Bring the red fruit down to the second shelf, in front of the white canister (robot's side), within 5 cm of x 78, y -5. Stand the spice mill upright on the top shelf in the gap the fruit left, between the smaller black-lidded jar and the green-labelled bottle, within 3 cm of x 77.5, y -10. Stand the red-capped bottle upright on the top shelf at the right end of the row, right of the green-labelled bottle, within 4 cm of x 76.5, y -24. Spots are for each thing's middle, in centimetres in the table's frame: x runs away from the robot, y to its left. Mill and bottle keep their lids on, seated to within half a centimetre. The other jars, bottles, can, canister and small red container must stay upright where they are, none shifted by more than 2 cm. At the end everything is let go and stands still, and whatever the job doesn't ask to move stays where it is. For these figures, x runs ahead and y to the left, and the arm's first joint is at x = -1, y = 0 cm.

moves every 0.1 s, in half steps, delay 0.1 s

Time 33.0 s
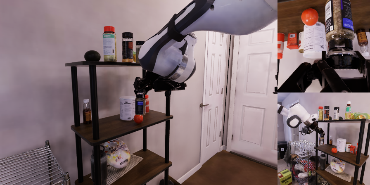C508 R502521434456564564416496447051e581465295

R537364513514514495490
R531358517512510498490
R533336527512508498490
R535320533512506500490
R517358525510504500490
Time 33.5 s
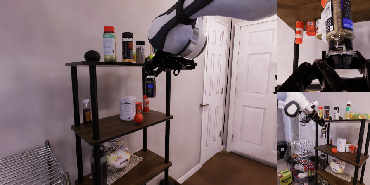C508 R513500438463563568411498454051e580468287

R515358525510504500490
R515352527510504500490
R521332531510504500490
R507360522510502500490
R505358530510504500490
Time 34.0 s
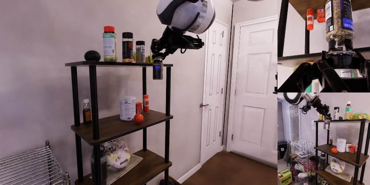C508 R522479444467563570409498459051e579467290

R503354536510506500490
R498352552508512498490
R493354564508514500490
R477384563508514500490
R462412554508510502490
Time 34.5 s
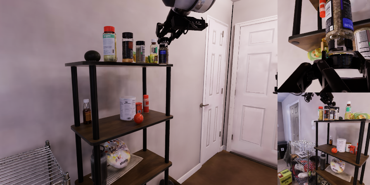C508 R529462454476563574405499469051e577467298

R453436538508506500490
R449446524508502500490
R451450516508500500490
R453454514508500500490
R455456514508500500490
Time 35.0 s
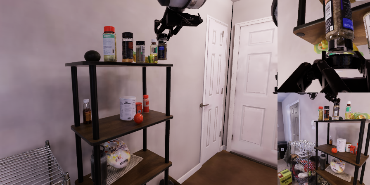C508 R528458460480562576403499476051e574467307

R455458516506500498490
R456460512506500498490
R458462506506498498490
R458462500508496498490
R460464498508494498490
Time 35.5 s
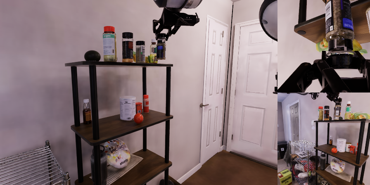C508 R527457463483562576402499480051e573468310

R460466496508492498490
R460468496508492498490
R460468496508492498490
R460468496508492498490
R460468496508492498490
R460468496508492498490
R466472497506494498490
R478480501504496498490
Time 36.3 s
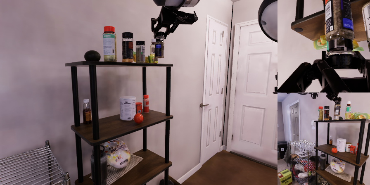C508 R523455462482561577403499477051e572468311

R492490502
R498496504
hold
hold
hold
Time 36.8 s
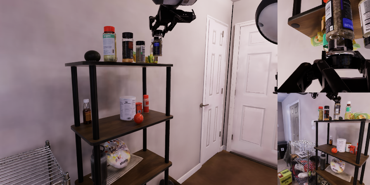C508 R523453462481560578403500477051e572468312

hold
R488500510
R481502523
R468504539
R460504550
R456502556
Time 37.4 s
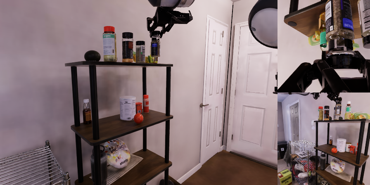C508 R518454467481560578403501476051e571469318

R454502558
R452500556
R450502552
R452504544
R451510538
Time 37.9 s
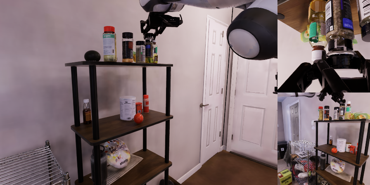C508 R510453477480560577403500475051e569472331

R453520530
R455530526
R465532519
R475536515
R482538513
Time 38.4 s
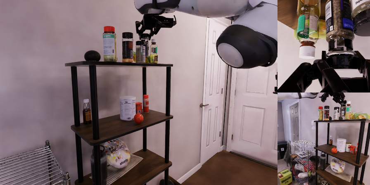C508 R505454480481560578403500476051e568476338

R486536511
R490538510
R492540510
R492540510
R492544508
